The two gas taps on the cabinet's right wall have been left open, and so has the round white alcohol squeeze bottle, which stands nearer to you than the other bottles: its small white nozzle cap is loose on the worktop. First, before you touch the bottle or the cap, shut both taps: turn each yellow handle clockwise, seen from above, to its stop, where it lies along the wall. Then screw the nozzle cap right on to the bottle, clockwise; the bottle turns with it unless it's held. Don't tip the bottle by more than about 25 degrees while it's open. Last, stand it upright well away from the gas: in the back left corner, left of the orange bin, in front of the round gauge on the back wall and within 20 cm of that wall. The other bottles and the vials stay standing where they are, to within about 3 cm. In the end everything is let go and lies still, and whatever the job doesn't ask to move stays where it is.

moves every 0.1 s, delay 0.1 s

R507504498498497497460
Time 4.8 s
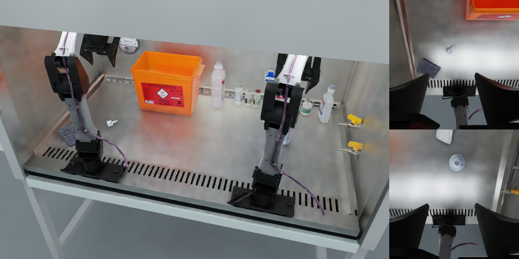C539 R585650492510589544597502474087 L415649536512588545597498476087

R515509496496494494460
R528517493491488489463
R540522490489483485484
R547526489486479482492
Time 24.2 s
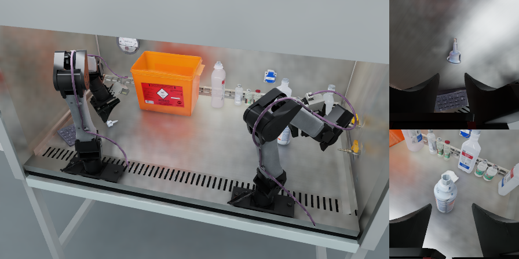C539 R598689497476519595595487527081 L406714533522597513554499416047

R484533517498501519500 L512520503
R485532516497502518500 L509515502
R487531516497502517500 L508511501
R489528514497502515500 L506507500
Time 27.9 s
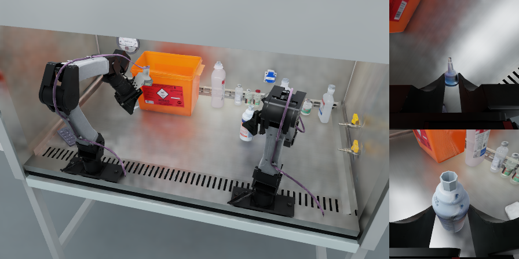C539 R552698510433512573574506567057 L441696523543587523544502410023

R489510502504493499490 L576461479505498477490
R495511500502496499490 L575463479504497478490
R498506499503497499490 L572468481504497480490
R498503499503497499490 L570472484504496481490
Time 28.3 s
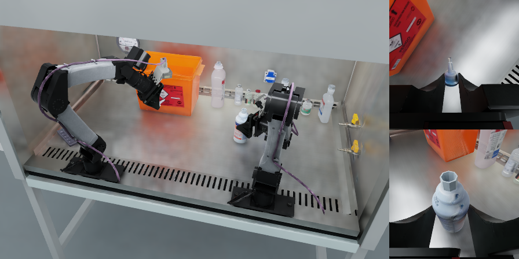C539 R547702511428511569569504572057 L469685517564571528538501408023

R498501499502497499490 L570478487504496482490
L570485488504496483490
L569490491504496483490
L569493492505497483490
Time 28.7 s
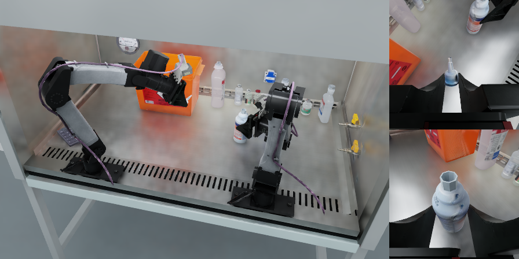C539 R547703511428510568569502573057 L497678511581551530535500406023

L568496493505497484490
L569497493505498484490
L568494497505498484490
L567491500506498484490
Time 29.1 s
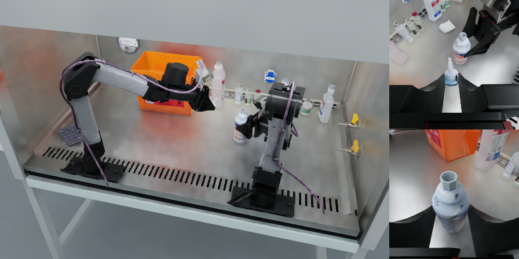C539 R547703510427510568568501573057 L523678507590531531532500405023

L560493507505498487490
L554497511504498490490
L542498515503497492490
L534496514503498493490
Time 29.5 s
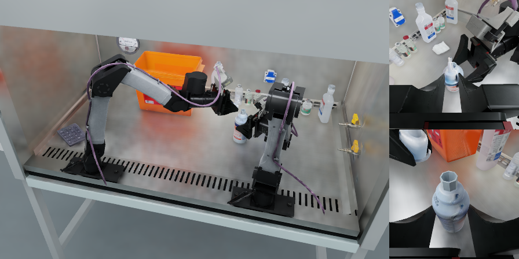C539 R547703510426510567567501574057 L543680508593517531532500405023

L524493511502498495490
L517498509502499497490
L510494506502499497490
L506493505
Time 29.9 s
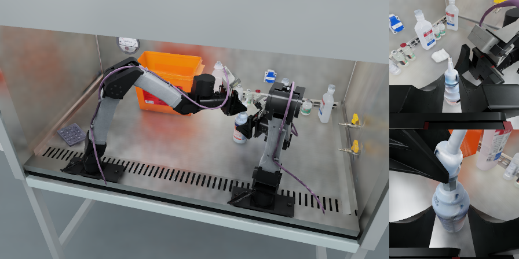C539 R547703510426510567567501574057 L550681510594513532533500405023

L504492505
L504492504
L504491504
L504491504
L502492504
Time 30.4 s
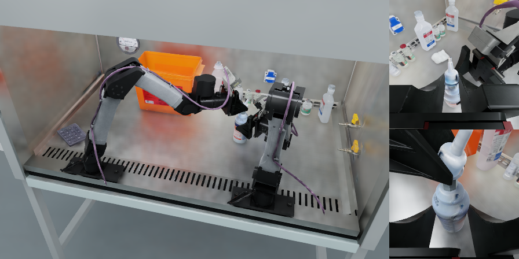C539 R547703510426510567567501574057 L551681510594512532533500405023

L501495503
L500498503
L500498503
L500499502
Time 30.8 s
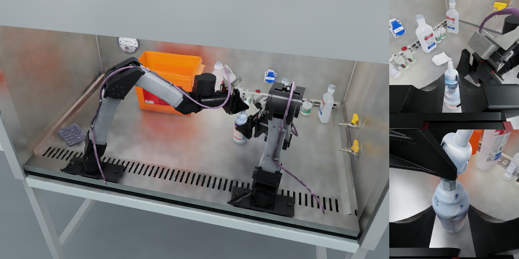C539 R547703510426510567567501574057 L552679511594511533533500406023

hold
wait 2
L501503500
L502505499
L501507499
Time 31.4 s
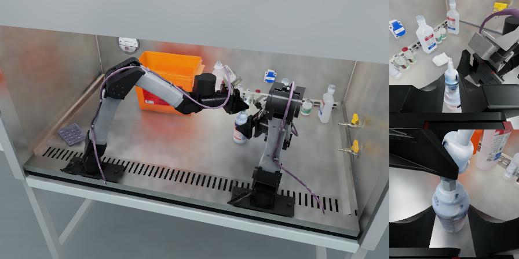C539 R547703510426510567567501574057 L552679511594510533533500406023

L500507499
L499507498
L498509497
L496510497
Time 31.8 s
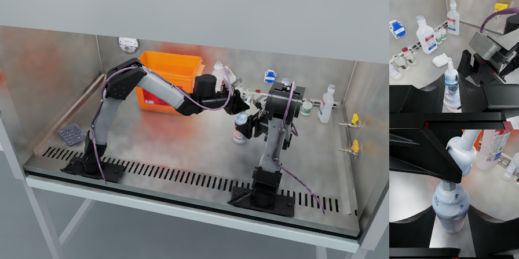C539 R547703510426510567567501574057 L553680511594509533534500406023

L495512496499500501490
L493513495501500497490
L491516495502500495490
L491523494502500495490
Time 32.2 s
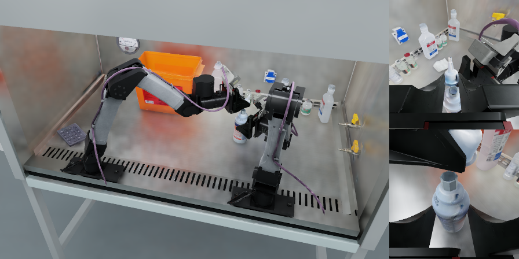C539 R547703510426510567567501574057 L553677511594500534534500406023

L491526494502501495490
L492525494502501494490
L493524493503501494490
L495524494503501495490
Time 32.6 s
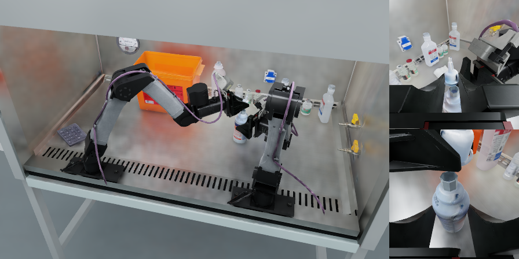C539 R547703510426510567567501574057 L551677511593484534534500406023

L495525494502501496490
L496523494
L496521494500501503490
L496516494499501504490
